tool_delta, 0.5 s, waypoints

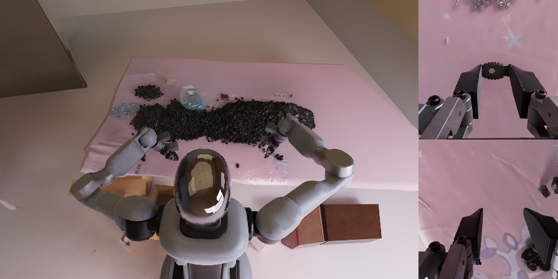R 342 1202 705, -17 98 0, 40 7 92, 42. L -199 1205 683, 41 91 9, 24 -1 -97, 29. Camera 1273, 0 83 56, 100 0 0

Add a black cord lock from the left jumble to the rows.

R428564502503465531501 L643573570491503516494
